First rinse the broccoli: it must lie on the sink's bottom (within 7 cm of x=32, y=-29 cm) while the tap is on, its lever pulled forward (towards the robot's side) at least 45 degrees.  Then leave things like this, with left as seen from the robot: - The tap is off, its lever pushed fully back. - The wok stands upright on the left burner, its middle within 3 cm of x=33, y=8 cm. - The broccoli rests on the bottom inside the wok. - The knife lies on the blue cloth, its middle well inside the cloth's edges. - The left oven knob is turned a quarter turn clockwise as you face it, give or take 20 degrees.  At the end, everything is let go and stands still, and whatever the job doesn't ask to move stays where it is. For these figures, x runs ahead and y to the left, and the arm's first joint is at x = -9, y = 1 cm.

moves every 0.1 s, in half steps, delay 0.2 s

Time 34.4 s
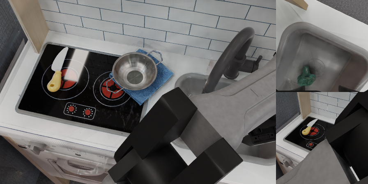C562 R550650310504599510519509402070

R443490545504544528500
R442484554504528520500
R449478564505514510500
R470474545507508504500
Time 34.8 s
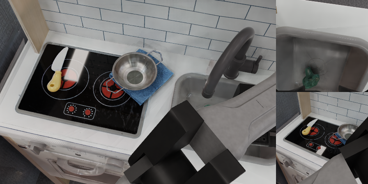C562 R547651313493599510492509401070

R489478522505506504500
R497486503503506503500
R504488495503506503500
R500494492501504504500
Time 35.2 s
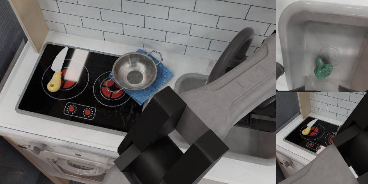C562 R542649321492599512489511401070

R500492494
R500492494
R501492498
R499494502
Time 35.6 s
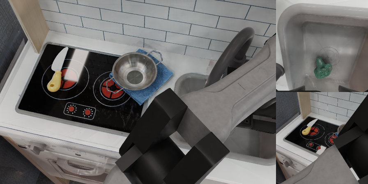C562 R542649320491599512487510401070

R499494502
R499496502
hold
hold
